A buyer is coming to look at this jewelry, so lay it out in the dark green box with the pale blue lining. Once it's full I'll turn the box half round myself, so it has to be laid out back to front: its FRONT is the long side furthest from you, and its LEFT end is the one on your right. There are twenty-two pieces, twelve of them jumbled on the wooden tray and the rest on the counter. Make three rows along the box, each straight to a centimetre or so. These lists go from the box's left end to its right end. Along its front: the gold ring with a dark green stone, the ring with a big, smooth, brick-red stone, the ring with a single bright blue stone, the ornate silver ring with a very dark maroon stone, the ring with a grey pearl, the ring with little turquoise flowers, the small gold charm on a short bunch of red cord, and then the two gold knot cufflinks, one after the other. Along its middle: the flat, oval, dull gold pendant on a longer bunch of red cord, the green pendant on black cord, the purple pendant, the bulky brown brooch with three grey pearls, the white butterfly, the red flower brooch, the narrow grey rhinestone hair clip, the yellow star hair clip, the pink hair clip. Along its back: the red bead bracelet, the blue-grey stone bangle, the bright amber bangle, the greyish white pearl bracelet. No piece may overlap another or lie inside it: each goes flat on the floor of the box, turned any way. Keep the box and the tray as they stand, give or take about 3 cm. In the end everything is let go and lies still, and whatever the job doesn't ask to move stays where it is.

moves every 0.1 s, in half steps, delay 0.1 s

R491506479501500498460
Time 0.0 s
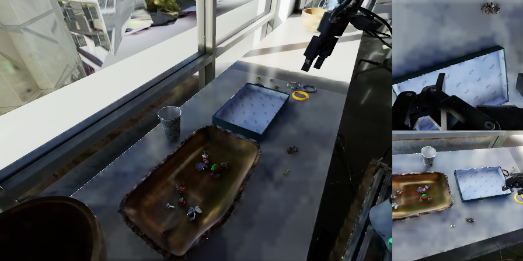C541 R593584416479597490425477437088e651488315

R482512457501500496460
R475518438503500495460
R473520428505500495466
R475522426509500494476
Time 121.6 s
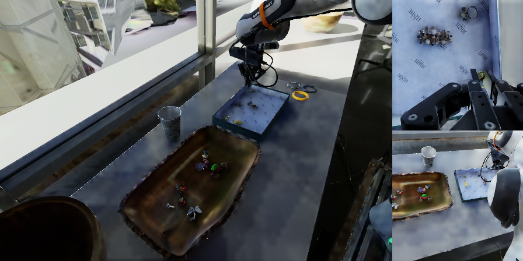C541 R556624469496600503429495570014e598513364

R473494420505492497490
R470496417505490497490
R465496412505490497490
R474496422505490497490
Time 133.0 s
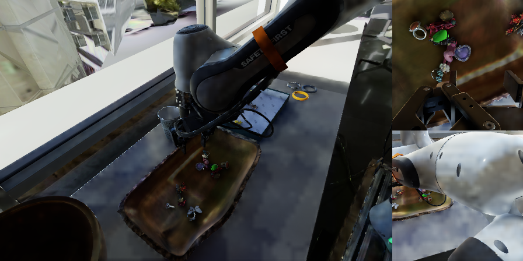C541 R494620362496600497413495450063e596498330

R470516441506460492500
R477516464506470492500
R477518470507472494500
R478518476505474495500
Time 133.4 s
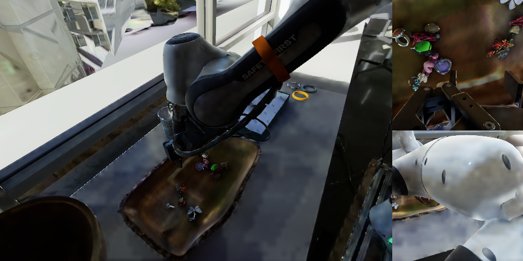C541 R491621353497600497422496438063e595499329

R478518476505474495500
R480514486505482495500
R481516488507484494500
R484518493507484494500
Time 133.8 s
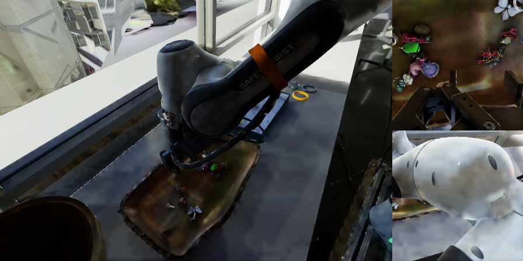C541 R489623348498600497429496430063e593500328

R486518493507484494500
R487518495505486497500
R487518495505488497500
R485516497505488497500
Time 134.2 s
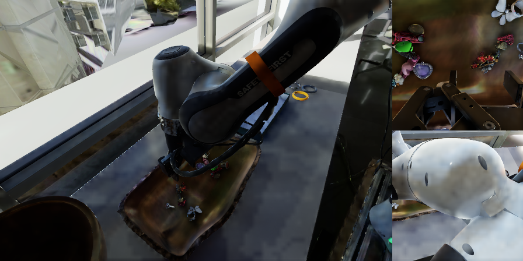C541 R488625346499600497433497426063e591501328

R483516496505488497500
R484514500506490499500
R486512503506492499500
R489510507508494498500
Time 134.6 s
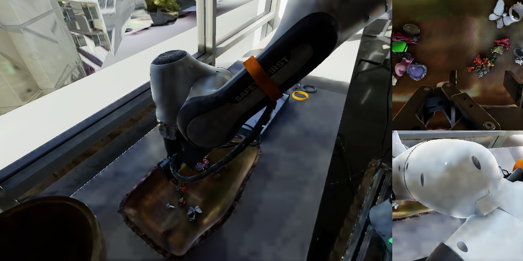C541 R487626344499600497436497423063e590502328

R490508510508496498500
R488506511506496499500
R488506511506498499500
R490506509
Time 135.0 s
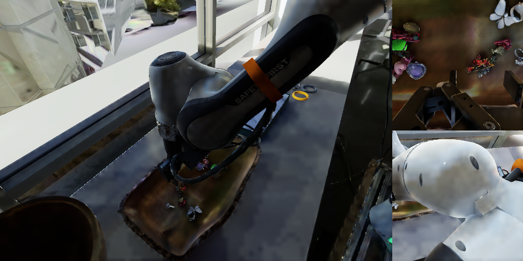C541 R487626344499600498437498422063e590502328

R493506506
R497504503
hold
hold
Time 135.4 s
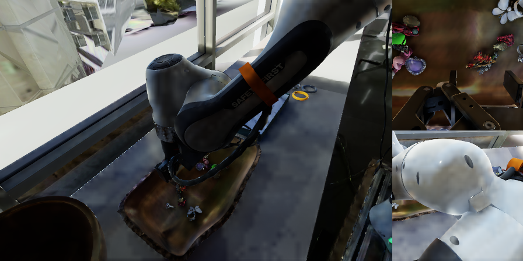C541 R485627345500600499438499421063e588503328

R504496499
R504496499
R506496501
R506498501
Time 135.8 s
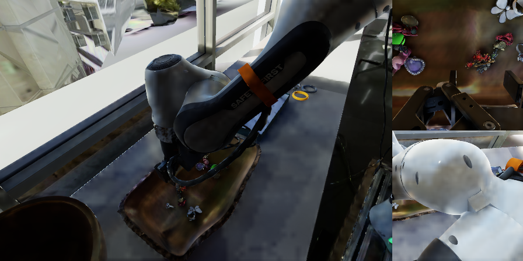C541 R485627345500600500437499422063e588504328

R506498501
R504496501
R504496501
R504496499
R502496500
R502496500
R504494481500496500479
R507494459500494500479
